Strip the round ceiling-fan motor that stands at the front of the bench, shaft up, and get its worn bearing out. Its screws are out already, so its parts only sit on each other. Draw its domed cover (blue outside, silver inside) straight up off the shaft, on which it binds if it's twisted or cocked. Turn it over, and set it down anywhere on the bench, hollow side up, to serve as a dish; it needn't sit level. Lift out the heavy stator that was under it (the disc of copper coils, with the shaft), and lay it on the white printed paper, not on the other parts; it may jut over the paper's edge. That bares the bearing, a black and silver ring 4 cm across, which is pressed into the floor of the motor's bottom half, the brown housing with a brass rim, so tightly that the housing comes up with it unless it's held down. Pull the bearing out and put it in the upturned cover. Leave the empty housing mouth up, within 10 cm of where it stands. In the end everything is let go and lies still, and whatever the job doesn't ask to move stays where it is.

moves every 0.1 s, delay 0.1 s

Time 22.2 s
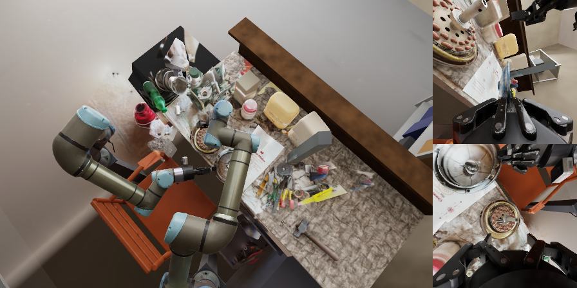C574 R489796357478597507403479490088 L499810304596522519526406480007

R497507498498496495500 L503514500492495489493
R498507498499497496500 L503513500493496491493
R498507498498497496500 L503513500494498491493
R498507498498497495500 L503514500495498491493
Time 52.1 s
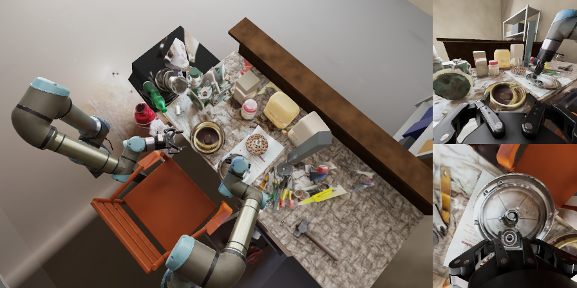C574 R530834317507597522404500528040 L458813347591534523524500403087

R500509499500519500490
R500507499499512500490
R499506499499505500490
R499504500499500500519
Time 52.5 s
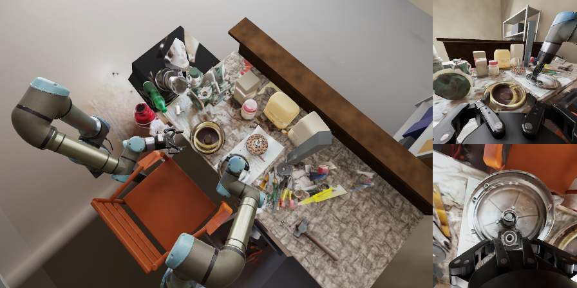C574 R530836317510597520410500544040 L458813347591534523524500403087

R499503500500500500519
R499503500500500500519
R500502500500500500512
R499497499
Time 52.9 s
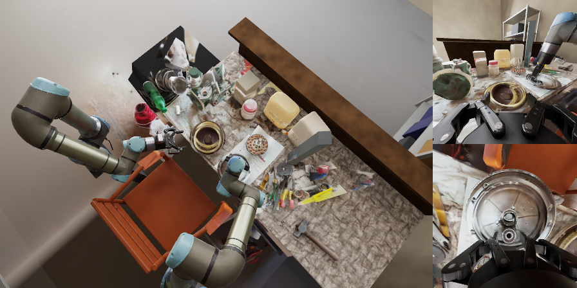C574 R530836317510597520410500544059 L458813347591534523524500403087

R499492498
R497479495
R497470494
R496461492
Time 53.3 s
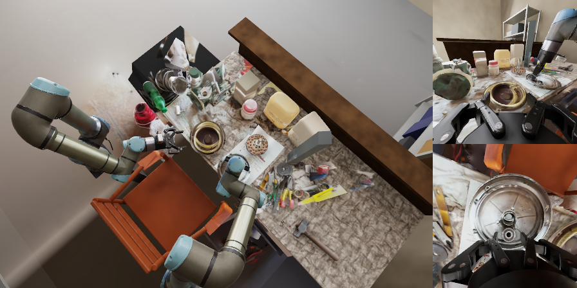C574 R530830315510597520410500544059 L458813347591534523524500403087

R496459492
R496463493
R497471495
R498485497
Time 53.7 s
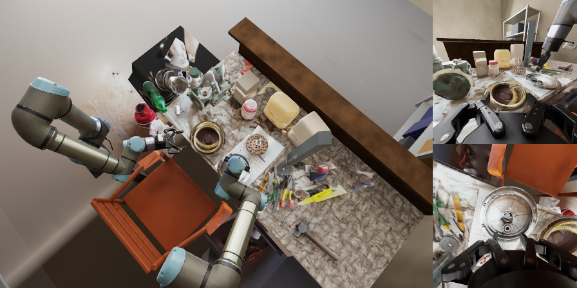C574 R528818313510597520410500544059 L458813347591534523524500403087

R500493499
hold
hold
hold
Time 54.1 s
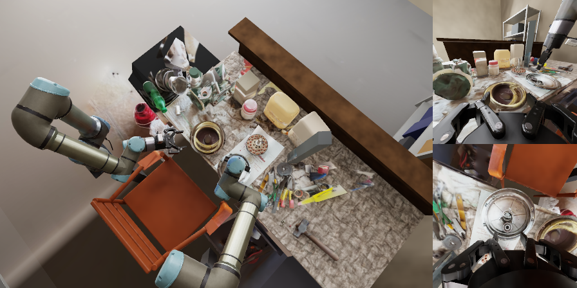C574 R528816312510597520410500544059 L458813347591534523524500403087

hold
hold
hold
hold
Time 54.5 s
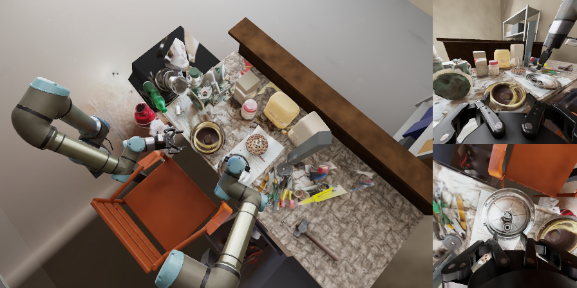C574 R528816312510597520410500544059 L458813347591534523524500403087

hold
hold
hold
hold
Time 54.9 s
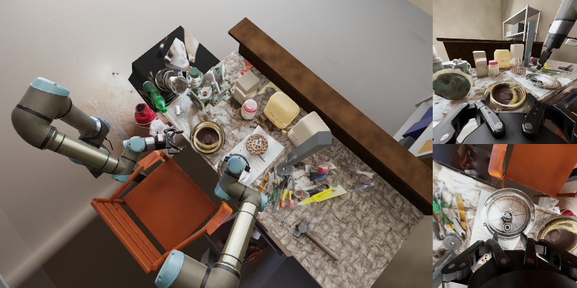C574 R528816312510597520410500544059 L458813347591534523524500403087

hold
hold
hold
hold
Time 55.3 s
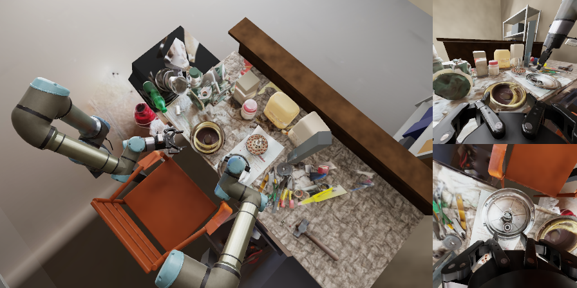C574 R528816312510597520410500544059 L458813347591534523524500403087

done
